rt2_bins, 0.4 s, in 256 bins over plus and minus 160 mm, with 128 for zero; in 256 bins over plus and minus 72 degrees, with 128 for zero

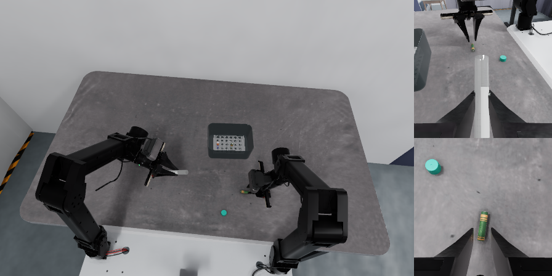R 245 -210 35, -3 50 -86, 99 11 3, 22. L 260 74 115, -17 -90 -41, -98 19 -1, 16. Camera -113 -47 942, 54 2 -84, 7 -100 3

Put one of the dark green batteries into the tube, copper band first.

0 127 124 127 153 132 119 177 128 128 128 128 128 128 255
